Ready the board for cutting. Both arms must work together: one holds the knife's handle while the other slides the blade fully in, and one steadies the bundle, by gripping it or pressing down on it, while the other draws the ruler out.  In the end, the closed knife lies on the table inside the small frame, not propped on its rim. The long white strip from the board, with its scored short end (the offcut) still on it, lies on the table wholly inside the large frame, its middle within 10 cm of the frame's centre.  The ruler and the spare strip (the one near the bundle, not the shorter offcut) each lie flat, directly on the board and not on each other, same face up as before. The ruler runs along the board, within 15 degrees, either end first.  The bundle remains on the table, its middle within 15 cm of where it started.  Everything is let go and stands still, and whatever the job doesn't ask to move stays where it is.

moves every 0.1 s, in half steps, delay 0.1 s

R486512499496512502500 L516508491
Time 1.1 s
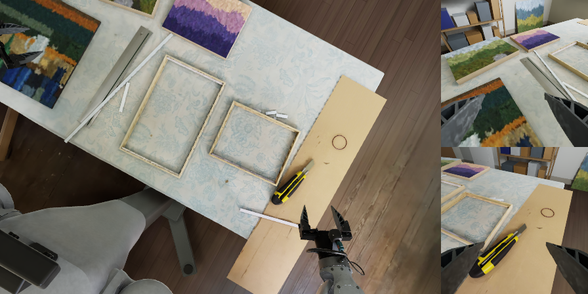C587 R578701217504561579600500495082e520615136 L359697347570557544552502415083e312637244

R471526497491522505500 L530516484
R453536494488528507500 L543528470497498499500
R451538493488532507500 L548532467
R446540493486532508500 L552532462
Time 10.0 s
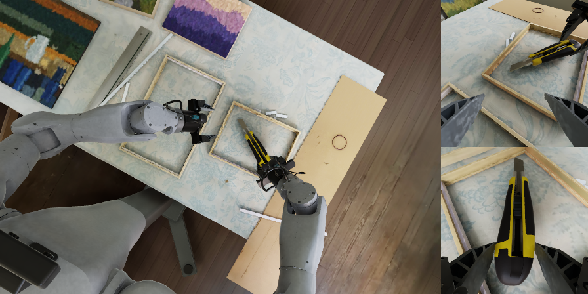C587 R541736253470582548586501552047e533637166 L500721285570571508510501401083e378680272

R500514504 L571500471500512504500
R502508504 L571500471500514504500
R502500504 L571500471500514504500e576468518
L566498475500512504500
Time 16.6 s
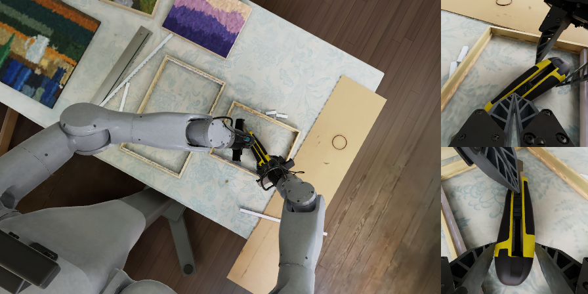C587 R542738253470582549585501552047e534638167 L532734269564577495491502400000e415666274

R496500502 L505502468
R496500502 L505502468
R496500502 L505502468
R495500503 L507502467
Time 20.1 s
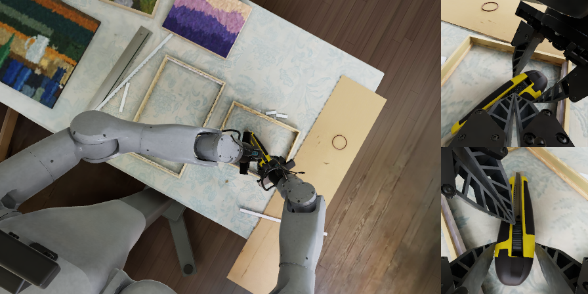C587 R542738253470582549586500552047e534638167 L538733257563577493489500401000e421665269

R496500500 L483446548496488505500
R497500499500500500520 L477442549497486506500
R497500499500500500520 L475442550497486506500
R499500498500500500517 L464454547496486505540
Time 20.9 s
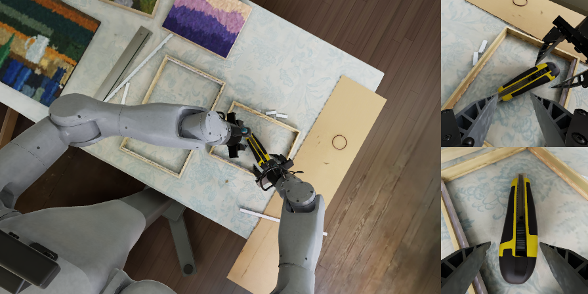C587 R541734253469583547585501553065e534636166 L521720274554584499508494400056e409664280

R512428489493480488500 L439498538496486505508
R520444469491476484470 L441498539496486505500e450490529
R524462453493476483470 L440498540497488506500e452482533
R528480439492478486482 L440496549499488507500
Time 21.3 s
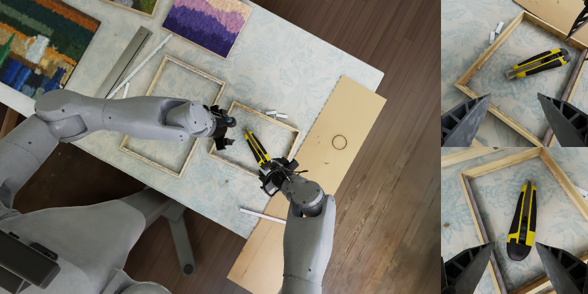C587 R543725247470588537576498565046e533632162 L510721279550586500516491402064e400665283

R525492434491480487500 L439496542498486508500
R525498432491482487500 L440496540497486506500
R523498433492482489500 L441496541498488505500
R525498432492480489500 L437498543498486505500e452474524
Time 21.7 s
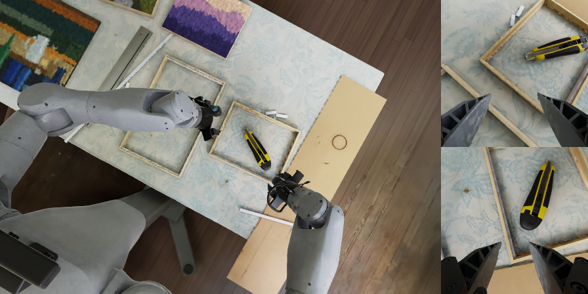C587 R548724232475593526563495578036e532628156 L496722288544590503527490404064e390663287

R525500432492480489500 L439496542497486506500e453470526
R524500430492482489500 L438496545499488507500
R524500428492482489500 L440496544499488507500
R523498429490480490500 L464496526498492505500
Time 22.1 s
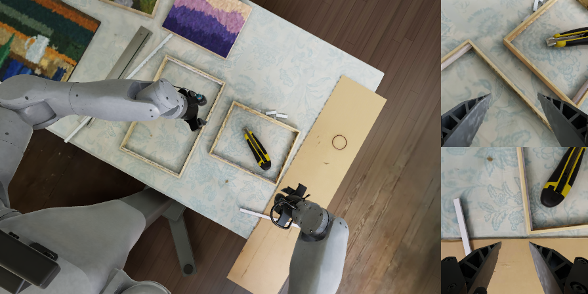C587 R553724220479596518552495586036e530626151 L485722294540592504535489407064e383659291

R523500429489480488500 L489494513e492466518
R514500458494490494500 L502492504e499458523
R511500462495492496500 L498492513
R514500458493488492500 L499494507
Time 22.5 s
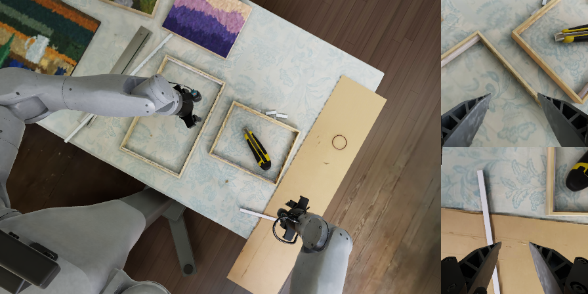C587 R557724209484598510540497592036e528624146 L482722296538593504537489408064e380654293

R514500454493488492500 L502494504
R505500475496494497500 L502494504e502462517
R506502478496496497500 L502494504e503452521
R505502477498494496500 L498492513
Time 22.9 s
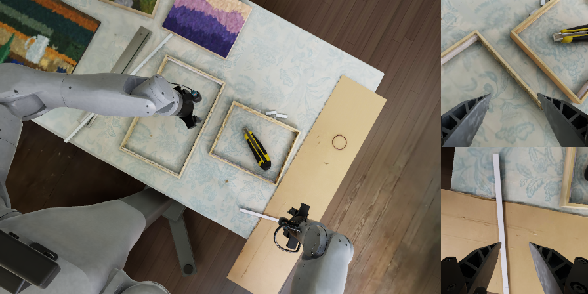C587 R559724202488599506534499594036e526623144 L482723296538592504537489408064e381651295

R505500477498494496500 L501492506
R505500479496496497500 L502494504
R505500484497496499500 L502494504e503470510
R504500486497496499500 L502494504e504464511
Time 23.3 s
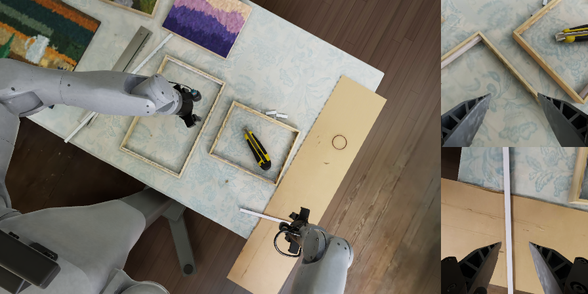C587 R560724199490599504531499595036e526622143 L482722296538593504537489408064e381648296

R504500486 L500492509
R504500486498498496500 L502494504
R503500485498496496500 L501494502
R501500490 L502494504e504474507
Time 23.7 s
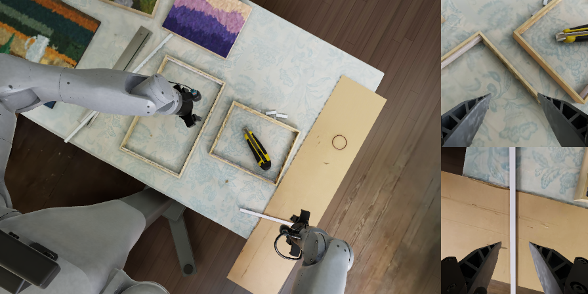C587 R561724197491600503529500596036e525622142 L482722296538593504537489408064e382644297

R502500495 L502494504e504474507
L501492506
L504494500
L504494500
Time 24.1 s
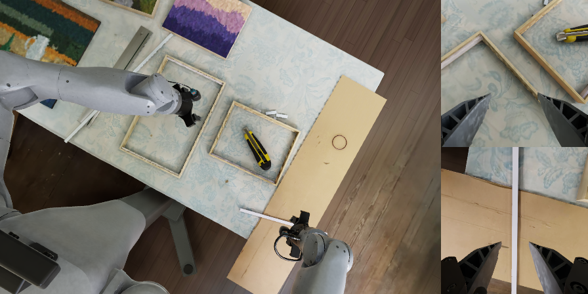C587 R561724196491600502528500596036e525622142 L482722297538593505537489408064e382642298

L504494500
L504494500
L504494500
L504496500
L503496501
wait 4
R497522499
R496540500
R493538499
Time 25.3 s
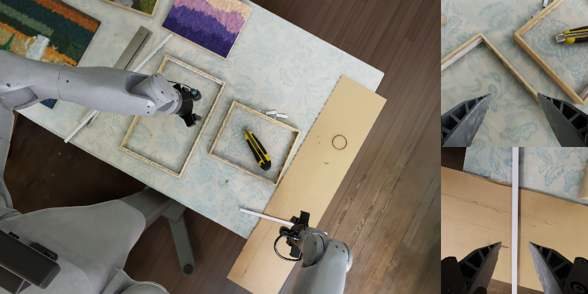C587 R561727196492600503528500596036e525622142 L482722297538592505537489408064e383641298

R494532501
R496528502
R496526502
R497520504
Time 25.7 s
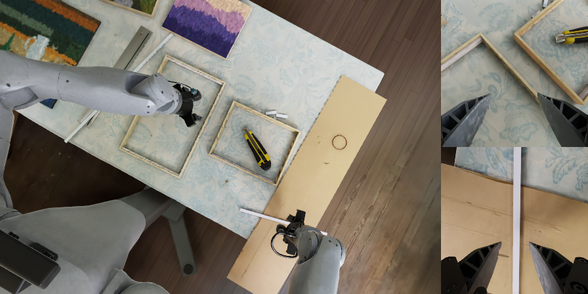C587 R560733195492600503528500596036e527624145 L482722297538592505537489408064e383641298

R496516502
R496512502
R498508501
R499508503
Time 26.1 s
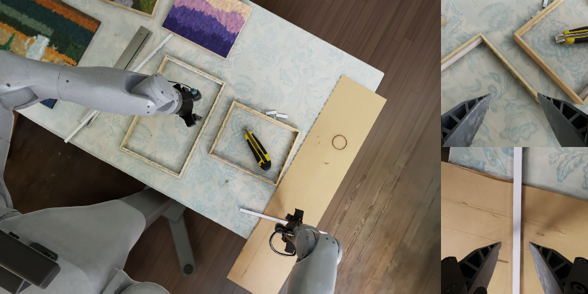C587 R560736195491600502528500596036e528625146 L482722297538592505537489408064e383641298

R499510503
R497512504
R497510504
R499506503500500500464
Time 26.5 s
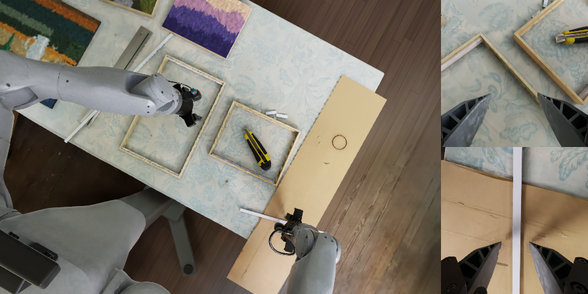C587 R560738196491600502528500596036e528625147 L482722297538592505537489408064e383641298

R499502503500500500464
R499500503500500500479
R499500503500500500492
R499500503500500500492
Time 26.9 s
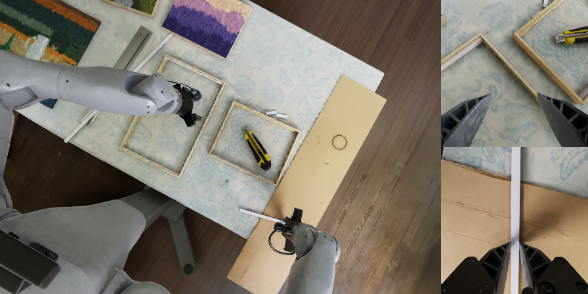C587 R560738196492600502528500596010e528625147 L482722297538592505537489408064e382641298

R499500503500500500492
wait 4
R499472503500504500492 L484502509500496500500
R499444503500506500492 L470502516499494503500
R490434519502516499492 L457504526497490506500
R476440531502524499492 L454504525497490506500
R469450535504522498492 L457502526498490505500
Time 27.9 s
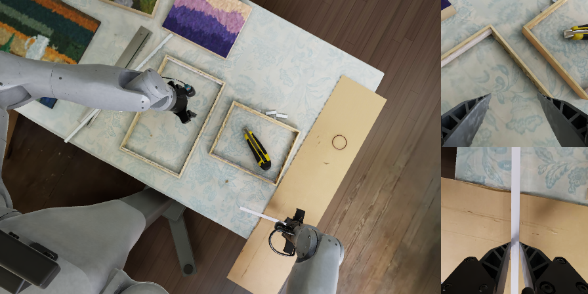C587 R557729198491600502537502593010e526623144 L476722300536593505542489410064e378640298

R465470540504518498492 L459504525498492505500e480478504
R454486545502518499492 L459504525498492505500e480474504
R448494551500516500492 L456504528499490507500
R445496555501516502492 L455504527499490507500
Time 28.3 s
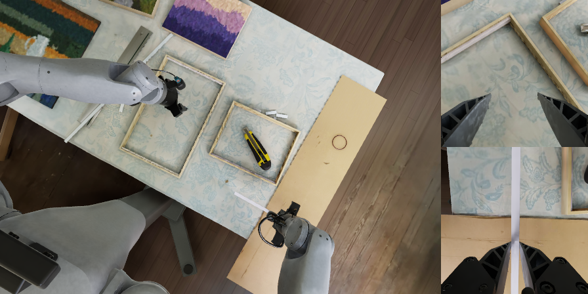C587 R549724206493600504551501586010e525622142 L468722305532595505548489413064e373637299

R446496556501516502492 L454504525497490506500
R448496555502516499492 L454504525497490506500
R446498556502516499492 L455504527498490505500
R445498555503514501492 L454506525498490505500
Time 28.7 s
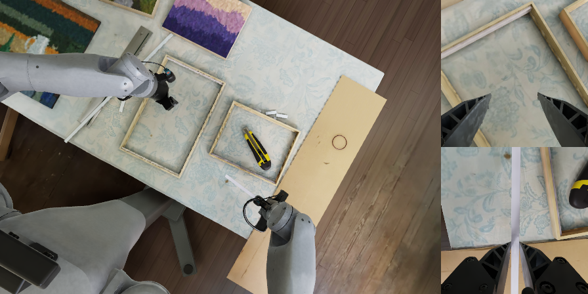C587 R538724216493600504562501578010e528624146 L459723309528596505554489417064e368635298

R446498556503514501492 L453506523498490508500e482480501
R448498555502516499492 L454506525498492508500e485476501
R446498556502516499492 L457502530499492507500
R445496557501514502492 L454504529498490505500
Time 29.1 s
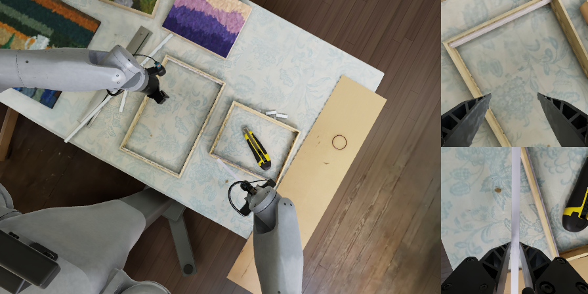C587 R528724226494600505572501570010e530627152 L451723314523597505559490420064e364632298

R446498556501514502492 L454504528498490505500
R447498558502516499492 L451506527497490506500
R445498555502516499492 L454504525498490508500
R441500555501514502492 L455504527498488508500e487482498
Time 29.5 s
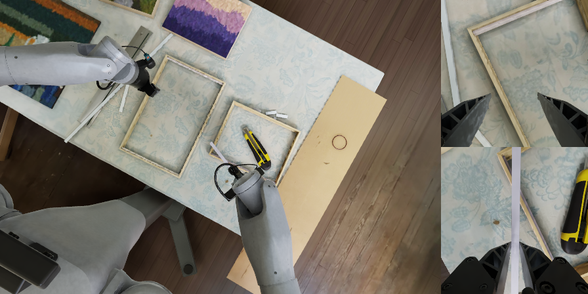C587 R518723237495600506581500559010e533630162 L442724319519598504565491425064e360631297

R442500552501514502492 L455504527498490505500e487480498
R455492556502514495492 L454504529498490505500
R462486564503514494492 L452504528499490507500
R456492562503512496492 L453504526498490508500
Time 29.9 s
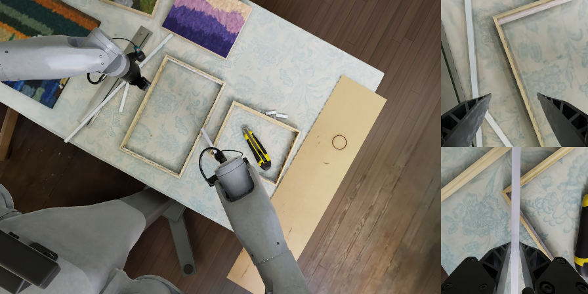C587 R505723248495600507588501547010e536626179 L432724324514599504571493430064e357628297

R451498556501514497492 L454506525497490506500
R447500554499514498492e492496582 L455506527498490505500
R445500555500514500492e487490585 L454504528498490505500e495484498
R451500556501516497492 L453504526498490508500e497482499
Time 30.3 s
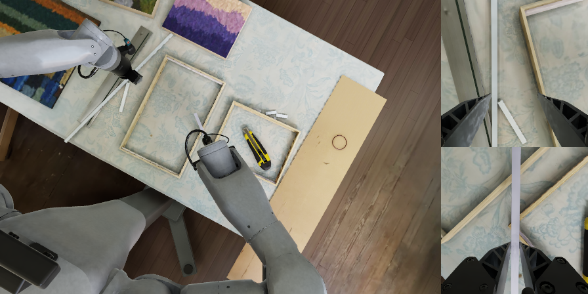C587 R495723257495600507593502537010e535625192 L425725328511599502575493434064e355628296

R450498555501516497492 L453502530499490507500
R445498555502514499492 L455504527498490505500
R448500555502514499492e465476583 L453506526498490508500
R448500555502516499492e461472583 L454504525498490508500
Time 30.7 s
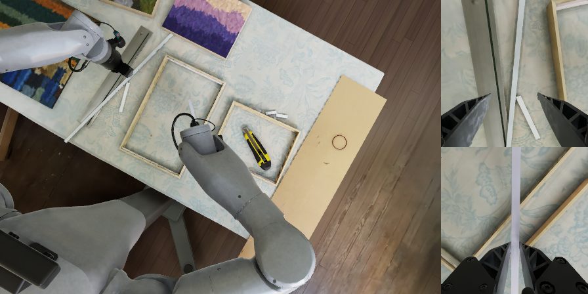C587 R483724269496600507597502523010e530624209 L415725334505600501580496440064e354625295

R454498557503516496492 L454504528498490505500e503484501
R450498555501516497492 L453504526498490505500e503482501
R445500555500516500492 L469502519501494506500
R445500557502516499492 L492500507
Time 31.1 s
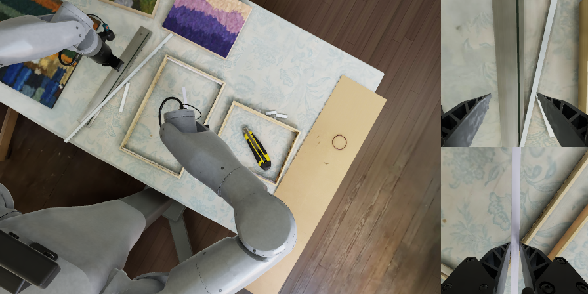C587 R474723280499600508599501510010e522622223 L407726338502600500584498445064e353623295

R445500555502516499492
R446512552500520500492
R450524550500522500492 Le516480505
R453528544500520500492 Le517476507
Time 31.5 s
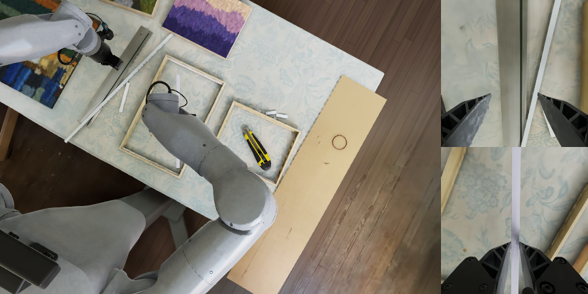C587 R465725289500600508600500498010e514624232 L407726338502600499584498446064e354623295

R469516526500512500492 L497500504
R487524509500506500492
R498532505502506499492
R500536500500506500492 Le514484504
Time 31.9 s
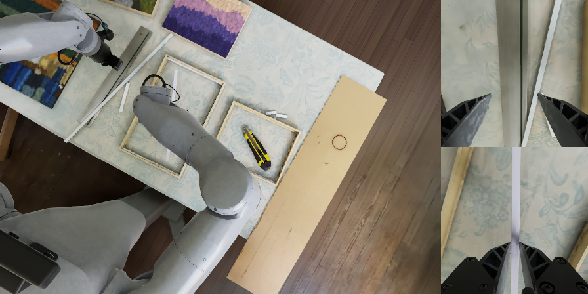C587 R460729293501600509599500490010e508629237 L407726338502600500584498445064e356620296

R499530498 Le516480505
R501526502500504500492 L497498504
R501520502
R502514499
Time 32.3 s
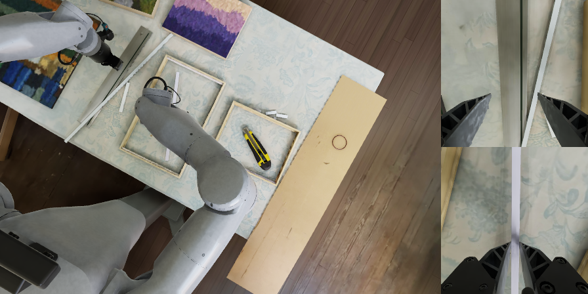C587 R459735294501600508599500487010e506632238 L407726338502600500584498445064e358617297

R502510499 Le514486504
R503512501 Le518482504
R504514500
R504514500
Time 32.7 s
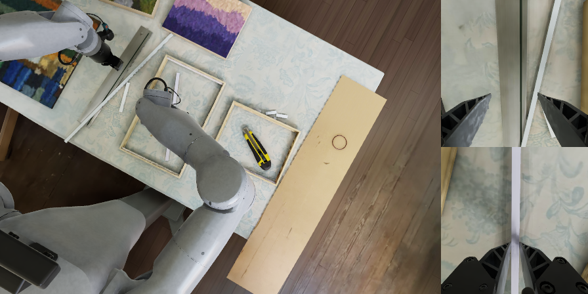C587 R459737294501600508599500487010e506634238 L407726338502600500584498445064e359615297

R504512500
R503508501
R503504501 Le513488502
Le513488502
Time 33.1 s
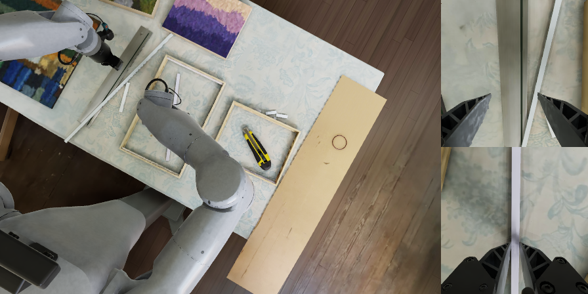C587 R459738293501600508599500487010e505635238 L407726338502600500584498445064e359615297

R503502501
R503502501
hold
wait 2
R502500499500502500521
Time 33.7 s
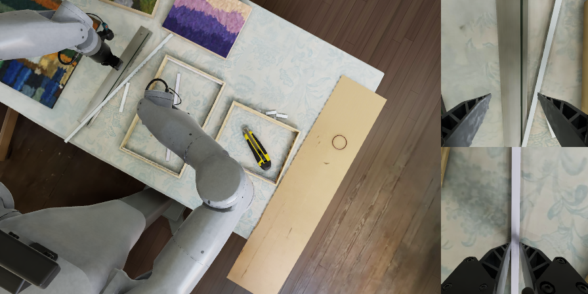C587 R459738294501600508599500487010e505635238 L407726338502600500584499445064e361614297

R502500499500502500522
R502500499500502500516
hold
hold
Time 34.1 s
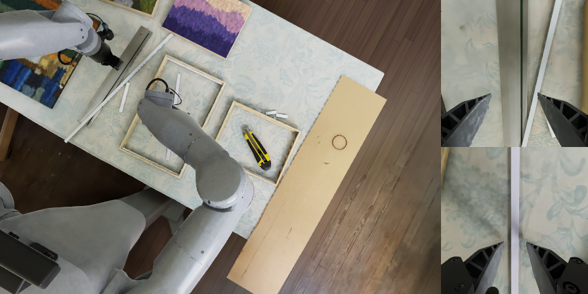C587 R459739294501600509599500486030e506635238 L407726338502600500584499445064e361614297

hold
hold
R499474498503496501531
R498450501505492502531
R487434509514484504518
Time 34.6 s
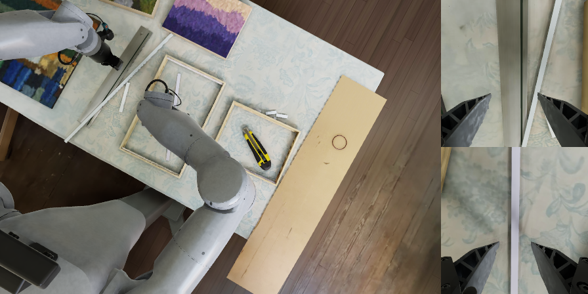C587 R459735293500599510599501488058e507632237 L407726338502600500584499445064e361613297

R476434511521476505500 Le514488501
R453454510523472505500 Le517484502
R438474511523472505500
R428490510521474505500
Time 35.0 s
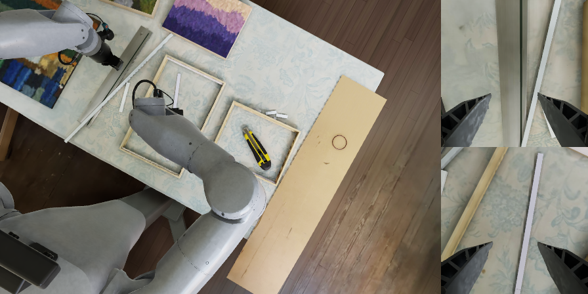C587 R453726295495597523600504505060e510628236 L407726338502600500584498445064e362612297

R422498508519476506500
R421502506516476505500
R423504505516476505500 Le517488502
R423502505516476505500 Le519484501
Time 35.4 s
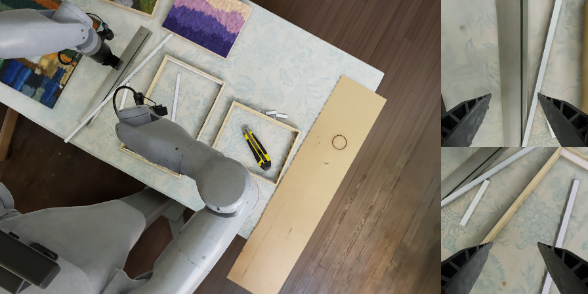C587 R438725298487593536597505522060e507630238 L407726338502600500584498445064e363611297

R422504504516476505500
R421504506518476504500
R423504505518476504500
R424504507518476504500
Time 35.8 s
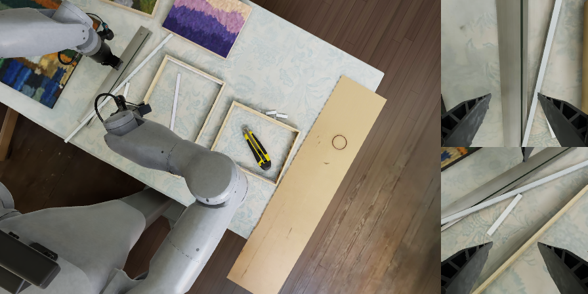C587 R421725300476586546591504541060e500633242 L407726338502600500584499445064e366609298

R426504506518476504500 Le516490500
R424504507516476505500 L499516498e521498505
R424504507515476503500 L496532500499500503500
R455504504510486501500 L495526498
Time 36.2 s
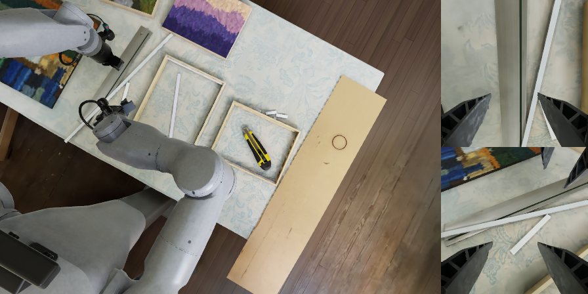C587 R408725302467579551584501554060e494635245 L407728338502600500584498445064e367609298

R462510505508490502500 L496522497
R462512514510488501500 L500520500
R456512510510488501500 L499520498
R473508505504494500500 L500510500
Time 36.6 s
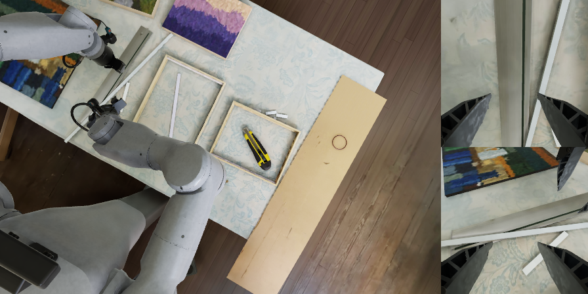C587 R400727304461575553579498561060e489638246 L407732338501600499584499446064e369612299

R482512505 L503508501
R483512511e486522499 L503510501
R483514511e486524499 L500510500
R484510509 L500508500e513498502
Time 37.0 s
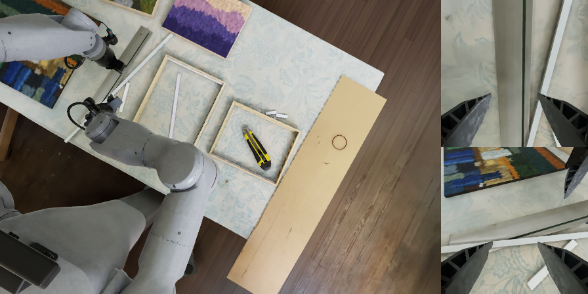C587 R396729306460575553578497562060e485641247 L407735338501600499584499446064e370613299

R488506507 L501506502e514496501
R488504507 L498504501
R489506506 L499504503
R489506506 L498504501
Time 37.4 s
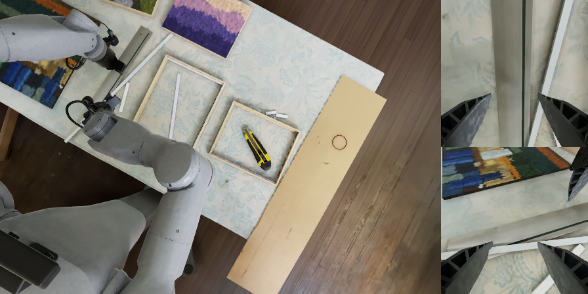C587 R394731308460575554578497562060e483643247 L407735338501600499584499446064e372613299

R491506505 L498506501
R493506504e497516495 L500504500
R496504502e502514495
hold
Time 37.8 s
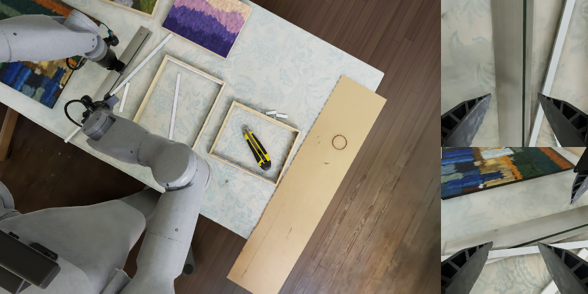C587 R393732308460575553578497563060e481645247 L407736338501600499584498446064e372613299

hold
hold
hold
hold
